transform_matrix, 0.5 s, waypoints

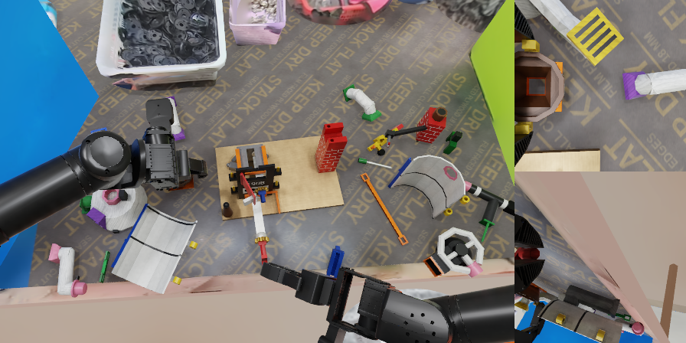R 303 -23 49, 39 76 -52, -8 59 80, 12. L 518 183 47, 26 3 -97, 13 -99 0, 89. Camera 146 3 873, 42 0 -91, 0 -100 0
right matrix: -0.919 -0.077 0.387 0.303 0.270 0.592 0.759 -0.023 -0.287 0.802 -0.524 0.049; gripper: 0.012
left matrix: 0.957 0.132 0.257 0.518 0.127 -0.991 0.034 0.183 0.259 0.000 -0.966 0.047; gripper: 0.089

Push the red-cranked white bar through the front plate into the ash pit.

right matrix: -0.919 -0.078 0.387 0.304 0.271 0.586 0.763 -0.013 -0.286 0.806 -0.518 0.039; gripper: 0.000
left matrix: 0.958 0.132 0.255 0.518 0.128 -0.991 0.035 0.183 0.258 -0.001 -0.966 0.047; gripper: 0.048
